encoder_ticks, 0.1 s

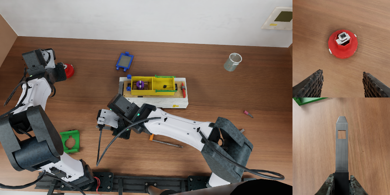R joints 59 105 71 -27 -13 -21, 196 153 103, 6 53 -85, 99 -11 0, 14. L joints 24 97 66 -14 6 6, 430 425 149, 68 19 -71, 28 -96 1, 43. Camera -32 33 836, 45 0 -89, 3 -100 2
2723,3240,2860,1746,1902,1807,14,2320,3157,2797,1890,2113,2117,43

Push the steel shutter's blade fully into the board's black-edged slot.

2730,3207,2812,1751,2003,1964,0,2320,3157,2797,1890,2113,2117,42
